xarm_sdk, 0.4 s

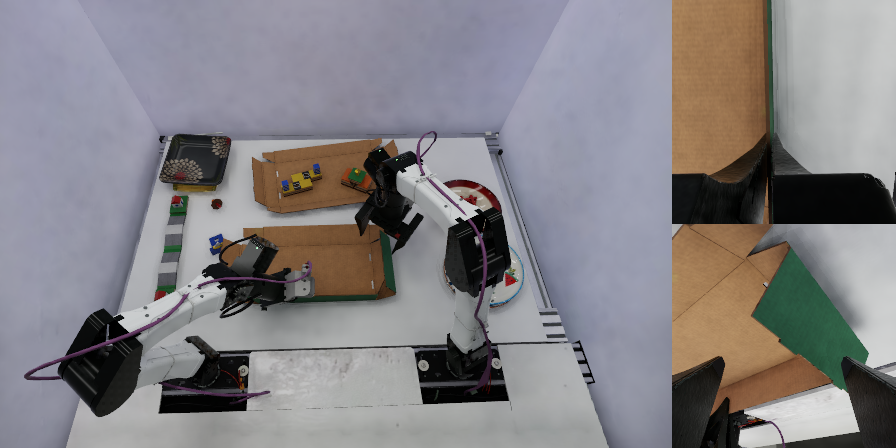R 300 -127 106, -2 0 -100, -60 -80 1, 92. L 167 108 46, 8 -63 -77, -100 -1 -9, 2. Camera -158 4 953, 51 -2 -86, -3 -100 1
right.set_servo_cartesian([300.2, -127.2, 105.7, 179.3, 1.1, -36.6])
right.set_gripper_position(847)
left.set_servo_cartesian([166.8, 107.9, 46.1, -173.2, -39.0, -93.9])
left.set_gripper_position(23)

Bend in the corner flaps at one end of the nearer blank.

right.set_servo_cartesian([346.4, -176.4, 120.6, 180.2, 0.1, -34.5])
right.set_gripper_position(849)
left.set_servo_cartesian([165.8, 109.6, 44.2, -173.2, -38.5, -94.0])
left.set_gripper_position(0)
